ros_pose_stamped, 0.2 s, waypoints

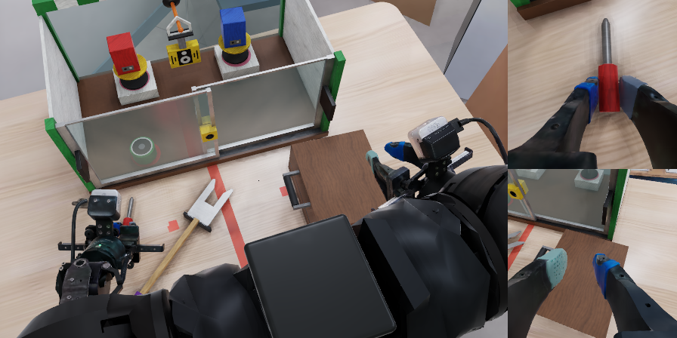R 208 -218 215, 89 20 -42, 22 -98 0, 25. L 310 177 19, 65 -24 -72, -35 -94 0, 15. Camera -51 66 787, 45 -16 -88, -34 -94 0
right_pose: {position: {x: 0.2079, y: -0.2182, z: 0.2147}, orientation: {x: -0.837, y: -0.094, z: -0.536, w: 0.060}}
right_gripper: {position: 0.0255}
left_pose: {position: {x: 0.3099, y: 0.1767, z: 0.0194}, orientation: {x: 0.913, y: -0.163, z: 0.369, w: 0.064}}
left_gripper: {position: 0.0154}

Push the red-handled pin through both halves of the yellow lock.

right_pose: {position: {x: 0.2078, y: -0.2174, z: 0.2150}, orientation: {x: -0.837, y: -0.094, z: -0.535, w: 0.061}}
right_gripper: {position: 0.0264}
left_pose: {position: {x: 0.3100, y: 0.1684, z: 0.0456}, orientation: {x: 0.912, y: -0.158, z: 0.374, w: 0.063}}
left_gripper: {position: 0.0002}
